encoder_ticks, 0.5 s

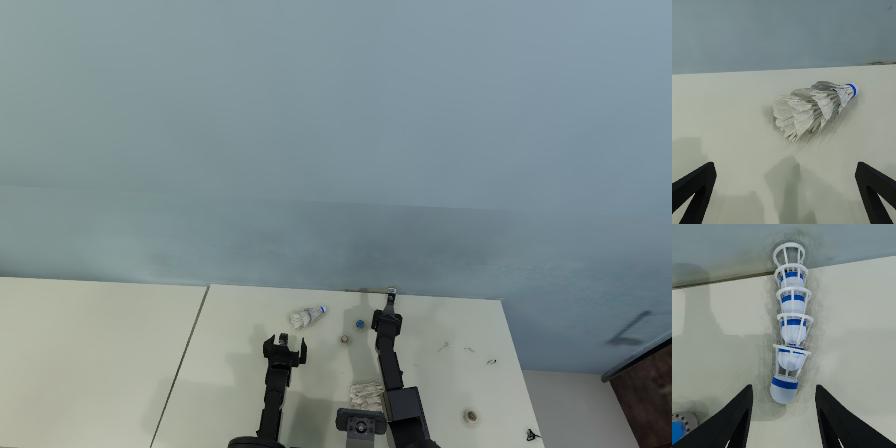R joints -27 -8 13 -75 7 -23 65, 566 -112 55, 63 -10 -77, -15 -99 0, 45. L joints -4 -6 2 105 4 -1 -33, 443 238 73, 93 1 -37, 0 -100 -3, 99. Camera -78 41 1257, 68 5 -73, 8 -100 1
1746,1959,2192,1190,2123,1791,2783,45,2000,1983,2072,3242,2095,2039,1678,99

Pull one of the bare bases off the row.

1727,1942,2218,1303,2100,1662,2694,46,2000,1983,2072,3242,2095,2039,1678,99
